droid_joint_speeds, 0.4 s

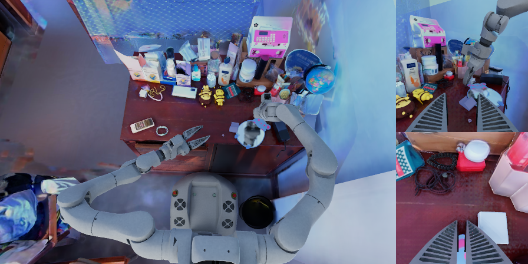R joints 13 -46 -99 -71 123 -44 -34, 683 -275 25, 40 0 -91, 0 -100 0, 12. L joints 3 84 113 -125 -57 -22 -3, 493 37 170, 56 -80 -21, -82 -57 -1, 52. Camera 77 51 1323, 34 1 -94, 4 -100 0

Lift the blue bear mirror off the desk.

[-0.02, -0.31, 0.00, -0.46, 0.04, 0.11, -0.16, 0.91, 0.00, 0.00, 0.00, 0.00, 0.00, 0.00, 0.00, 0.55]
